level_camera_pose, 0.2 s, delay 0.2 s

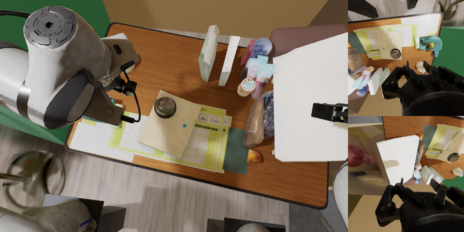R 349 483 173, 4 90 44, -99 0 10, 88. L -156 602 278, 3 98 18, -95 -3 30, 53. Camera 856, 0 95 31, 100 0 0
R587621293504590544401500510088 L461651319503598518405497530053

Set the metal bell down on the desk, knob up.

L490669326500600502407500537041
